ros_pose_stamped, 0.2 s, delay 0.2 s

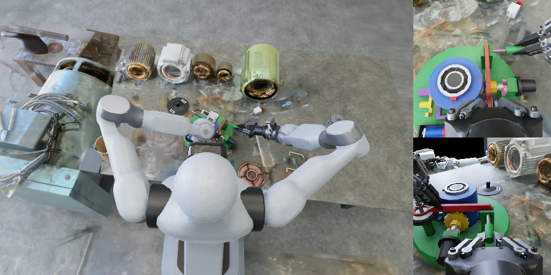R 517 -157 107, 41 77 -49, 87 -49 -3, 16. L 460 -46 127, 41 -23 -88, -50 -87 0, 8. Camera -170 2 1291, 46 0 -89, 2 -100 1
right_pose: {position: {x: 0.5168, y: -0.1570, z: 0.1074}, orientation: {x: -0.748, y: -0.431, z: -0.428, w: 0.268}}
right_gripper: {position: 0.0158}
left_pose: {position: {x: 0.4597, y: -0.0462, z: 0.1275}, orientation: {x: 0.938, y: -0.249, z: 0.235, w: 0.062}}
left_gripper: {position: 0.0078}

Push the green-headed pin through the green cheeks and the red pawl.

right_pose: {position: {x: 0.5218, y: -0.1498, z: 0.1075}, orientation: {x: -0.749, y: -0.430, z: -0.428, w: 0.266}}
right_gripper: {position: 0.0000}
left_pose: {position: {x: 0.4597, y: -0.0461, z: 0.1276}, orientation: {x: 0.937, y: -0.249, z: 0.236, w: 0.062}}
left_gripper: {position: 0.0000}
